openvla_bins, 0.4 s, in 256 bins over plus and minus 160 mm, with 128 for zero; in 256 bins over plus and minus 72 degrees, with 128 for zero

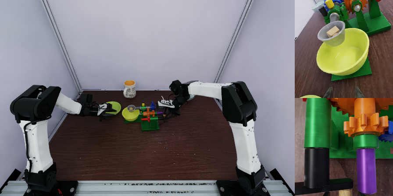R 113 113 793, -50 70 50, -9 -62 78, 32. L -207 97 819, 90 12 41, 9 89 -45, 26. Camera 665, 1 -77 -63

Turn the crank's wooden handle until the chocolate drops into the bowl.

128 128 128 128 128 128 86 128 128 128 129 128 128 68
